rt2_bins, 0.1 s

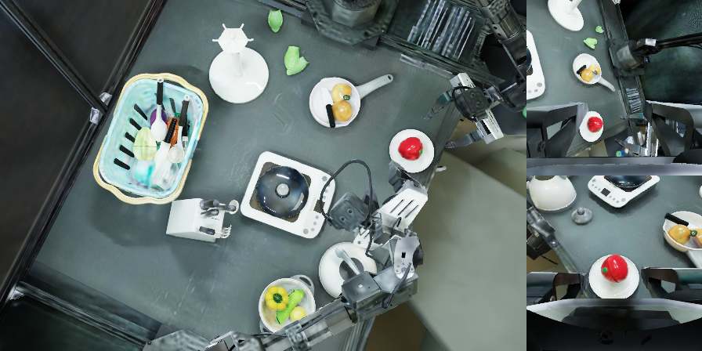R -288 -227 107, 48 56 -67, 76 -65 0, 63. L -199 -36 279, 38 -75 -53, -25 -64 73, 62. Camera -101 236 1280, 10 -19 -98, -91 -40 -1

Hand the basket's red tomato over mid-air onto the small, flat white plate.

0 128 128 128 128 128 128 0 128 128 128 128 128 128 0
